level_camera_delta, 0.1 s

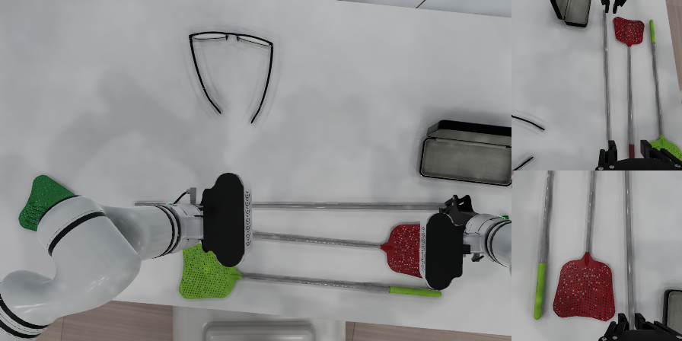R 306 809 -123, -1 100 0, 2 0 100, 17. L -59 717 -110, 31 95 -9, 0 -9 -100, 39. Camera 860, -2 100 -5, 100 2 0

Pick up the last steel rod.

R540503509501500500501 L537508505498500498501
